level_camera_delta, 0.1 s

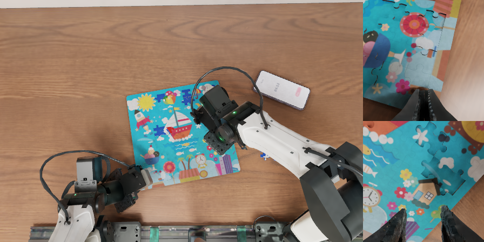R 95 832 238, -8 99 13, 69 -4 72, 34. L -127 869 110, 60 75 28, 43 -1 -90, 0. Camera 890, -1 95 33, 100 2 0

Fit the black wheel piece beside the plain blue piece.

R531487492504478504501 L495511489494499504500
